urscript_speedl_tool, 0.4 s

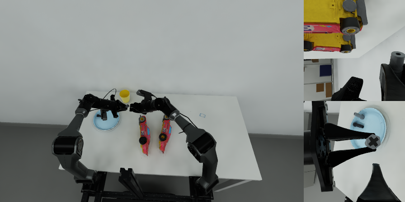R -105 788 488, -67 70 26, 74 64 18, 37. L -168 809 516, 72 65 24, -25 -9 96, 14. Camera 1023, -1 82 57, 100 1 0

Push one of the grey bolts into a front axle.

speedl(in_tool([0.019, -0.010, 0.020, 0.06, 0.04, 0.08]), a=5) # right
rq_move(158) # right
speedl(in_tool([0.000, 0.000, 0.001, 0.00, 0.00, 0.00]), a=5) # left
rq_move(255) # left
